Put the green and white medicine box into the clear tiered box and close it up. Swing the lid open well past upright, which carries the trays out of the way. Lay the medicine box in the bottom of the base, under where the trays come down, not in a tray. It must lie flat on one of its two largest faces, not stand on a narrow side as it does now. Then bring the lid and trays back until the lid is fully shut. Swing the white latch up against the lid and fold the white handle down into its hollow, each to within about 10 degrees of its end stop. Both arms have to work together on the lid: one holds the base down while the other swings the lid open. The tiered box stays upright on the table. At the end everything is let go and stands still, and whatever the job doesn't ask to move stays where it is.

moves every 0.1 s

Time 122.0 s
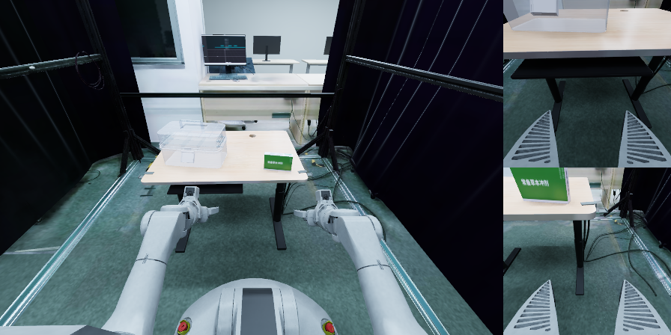C533 R564661410501565576600498501119e553602262 L450659411500564577600500501118e438601264 E500533

R489490496503496497495 L499495493502504504500 B500500502 E501501
R478481492505492493494 L498490487505508508500
R477481491505491493500 L495491485505508508500
R479481491505491493493 L494492484504508508490
R477479490506491492493 L496489483505509510490
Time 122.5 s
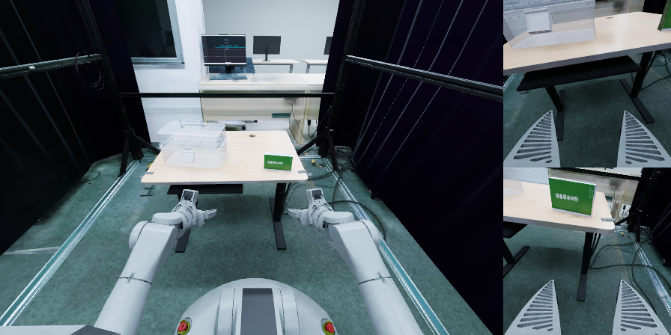C533 R554652406497558581598486513107e556604254 L449655406502558581599512488111e430601256 E500533

R478482490506492493500 L496491485505508509500
R478482490505492493494 L496492484505509509495
R476479490506491492493 L497490483505510509495
R479481491505491493500 L497491484504508508500
R479481491505491493493 L498491484505508509494
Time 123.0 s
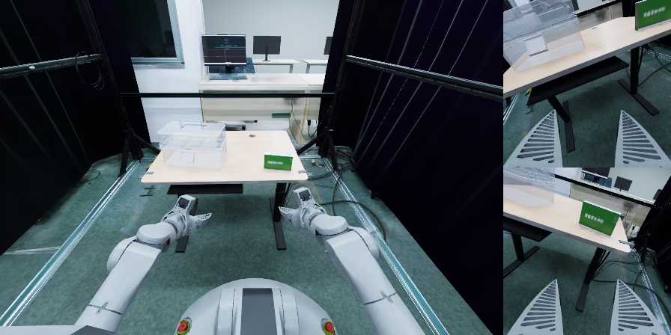C533 R542642402491551586593473526096e561605247 L447649398506551586593528476102e420598245 E500533

R476478490506490493493 L499489483506510510494
R477481491506491494500 L498492483504509508500
R478481491506492493494 L497492483504509508495
R474478490506491492494 L496489483505509510495
R477479491505491493500 L497491484505508509500
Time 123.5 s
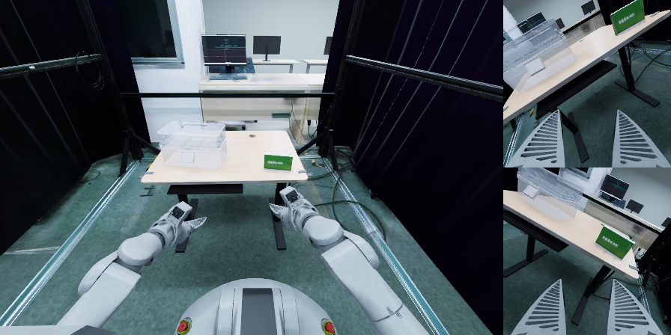C533 R529631397483544588583459536084e568604243 L446644391513545589583544466092e410593236 E500533

R479481491505491493493 L497491484505509508494
R477478492506491492493 L497490483505510509494
R477478493506491493500 L498491484504509509500
R478478493506491493493 L499491484504509509495
R475476492507491492493 L498489483505509509495
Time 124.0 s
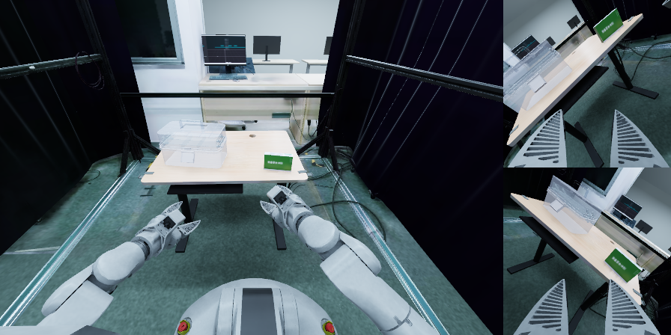C533 R517622392474538589571445544071e576603243 L444638384520539590569559459083e402585229 E500533

R477477493506492493500 L499491484505508508500
R478478493505492493494 L499492483505509508494
R476476492506490492494 L498490483505510509494
R479478494506491493500 L497494484504508509500
R479478494506492493493 L498494483504508509495
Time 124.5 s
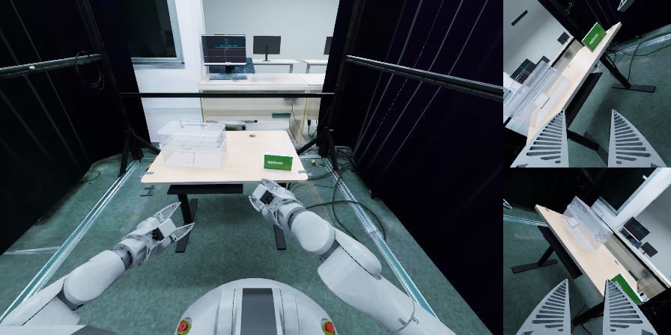C533 R505612388465534587556433548061e583602248 L443633377529534590553572455074e395576223 E500533

R475476492507491492493 L497491482505509509495
R479477494506492493500 L498493483504509508500
R479477494506492493493 L498494483504509508494
R476475493507491492493 L498492483505509510494
R479477494506491493500 L498494483504508509500
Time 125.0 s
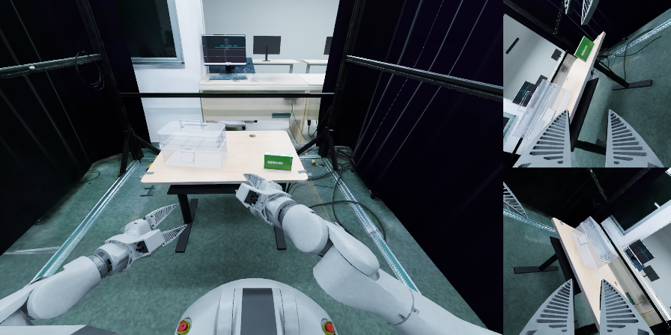C533 R492602383455530584539422549047e588599256 L441627369537531588534583456064e389566219 E500533

R479476495506492493494 L499494483504509508495
R475475492507491492493 L498493482505510509494
R479476494506492493500 L498494483504508508500
R480476495506492493493 L498494483504508508494
R478476494507491493493 L498493483504509508495
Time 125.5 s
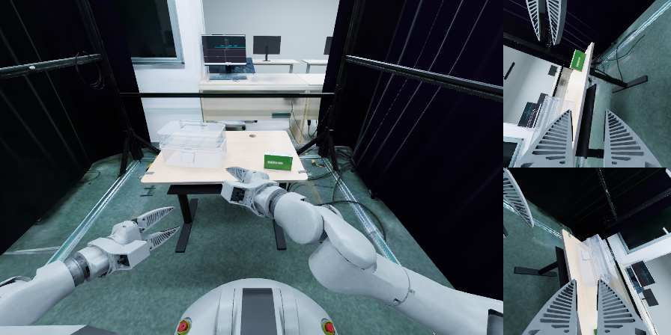C533 R480592379446529579521414545035e591596267 L440622362546529584515590460054e386558217 E500533

R479476495506492494500 L498495484503508507500
R487484497504495496500 L499498490502505505500
R489486497504496497494 L499498491502504504494
R488489495503496497494 L499496492502504504494
R488488496503496497500 L499498492502504504500
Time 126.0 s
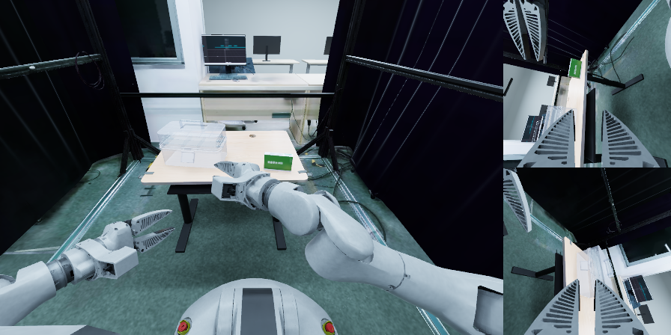C533 R474586377442528576511410542027e591593274 L439619358551529581504593464047e385554216 E500533

R490489497503496498500 L499498493501503503500
R492491497502497498500 L498499494501503503500
R493494497502498498500 L500499495501502503500
R495493499502498499500 L499499496501502502500
R496495499 L500499497
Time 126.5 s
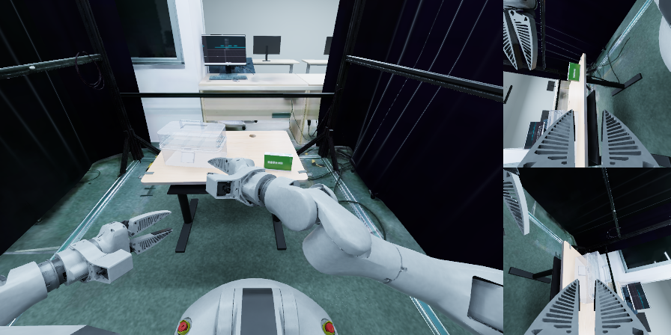C533 R470582376439527575507408539027e591592278 L439618355553530580499594466047e384552215 E500533

R496496499501498498500 L499500497501501501500
R496496498 L498499497501501502500
R496495498 L498499497
R497497499501499499500 L499500497500501501500
R498498500 L501501498
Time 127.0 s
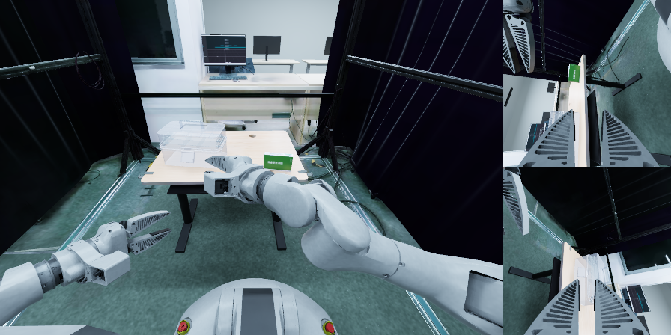C533 R469581375438527574505408538027e591591280 L439617355553530579497594467047e384551215 E500533

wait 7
B505501501
B509503501
B514505501
B518506500
B520507501
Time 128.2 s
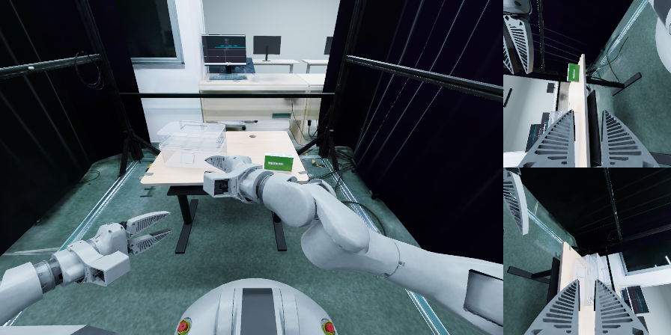C533 R469581377438527573504408538027e592591282 L439618356553530579497594467047e386551216 E500533

B520508501
B521508500
B520509500
B521509501
B521509501
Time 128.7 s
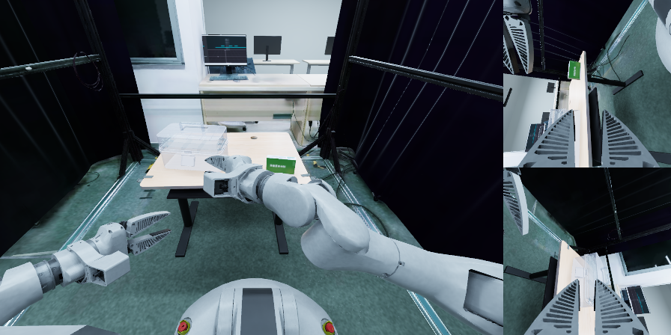C534 R465581374439527574504408538027e587590278 L435617354554530579497594467047e379551214 E500533

B521509500
B521508500
B521508501
B520508501
B520508500
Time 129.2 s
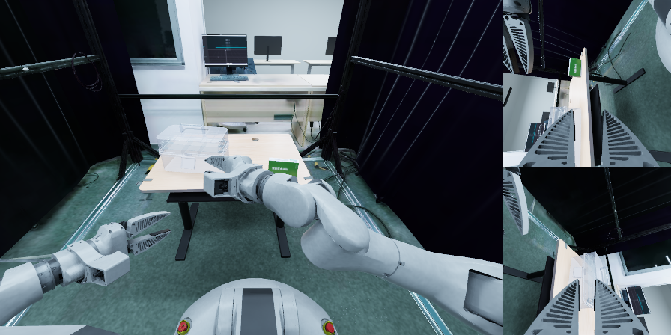C533 R467584372438527574504408538027e589593277 L437620351553530579497594467047e383554212 E500533

B520509500
B521509501
B521509501
B521509500
B521508500
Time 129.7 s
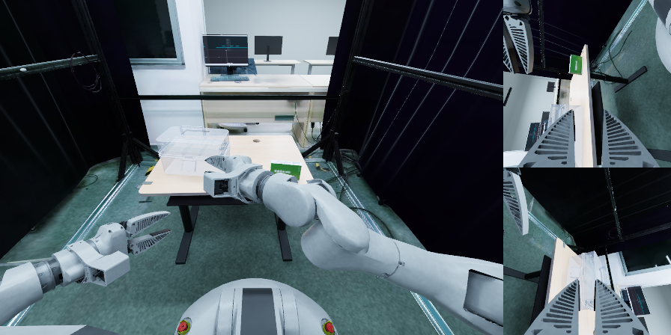C533 R470582375438527573504408538027e593592281 L440619354553530579497594467047e387552214 E500533

B521508501
B521508500
B521508500
B521509501
B521509501
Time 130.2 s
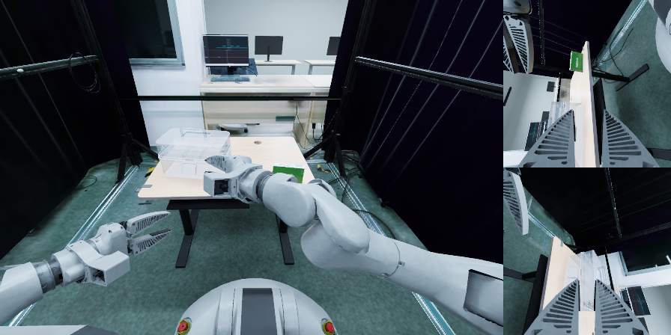C533 R469581377438527573504408538027e592590282 L439617356553530579497594467047e386551216 E500533

B520509500
B520509500
B520508500
B521508500
B521508500
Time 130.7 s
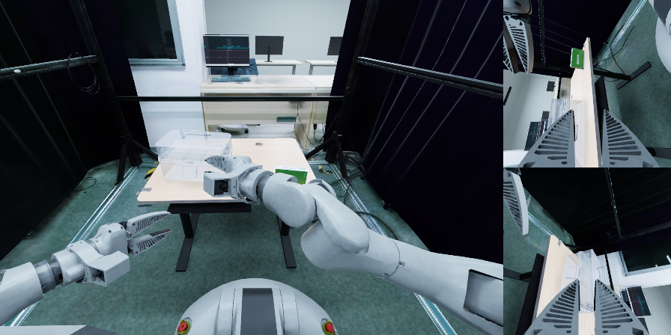C533 R466581376438527574504408538027e588591280 L436617355554530579497594467047e381551216 E500533

B521508500
B521509500
B521509500
B521509500
B521509501
